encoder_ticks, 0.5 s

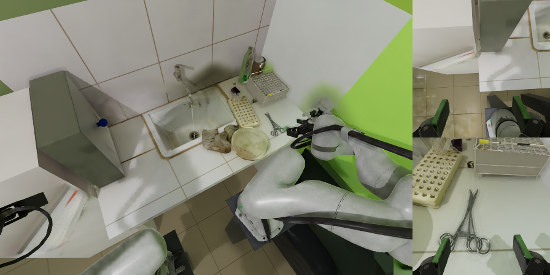R joints 19 -59 -111 -153 0 167 -100, 239 -649 73, 82 2 -57, 3 -100 0, 88. L joints 8 -84 15 -149 8 96 17, 203 360 487, 50 0 -87, -1 -100 0, 91. Camera -81 39 961, 45 -25 -86, -48 -88 0
2262,1374,782,313,2050,3951,906,88,2141,1093,2217,347,2141,3136,2240,91

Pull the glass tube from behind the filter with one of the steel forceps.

2313,1341,727,335,2046,3979,879,44,2141,1093,2217,347,2141,3136,2240,91
